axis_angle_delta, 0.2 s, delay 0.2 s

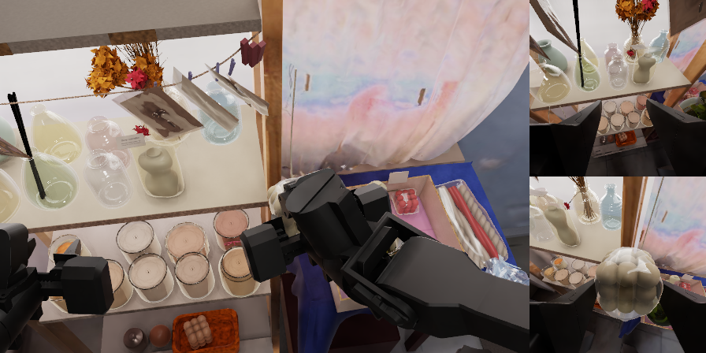R 257 -75 108, 76 22 -61, 27 -96 -1, 59. L 224 230 149, 85 -14 -51, -16 -99 0, 52. Camera -51 -2 649, 57 -5 -82, -12 -99 -2

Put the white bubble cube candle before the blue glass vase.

right position: -0.4 2.3 1.6; rotation: 0.02 -0.57 0.82 6.0; gripper: 3.0
left position: 0.0 0.0 0.0; rotation: 0.61 -0.79 -0.06 0.1; gripper: 5.2
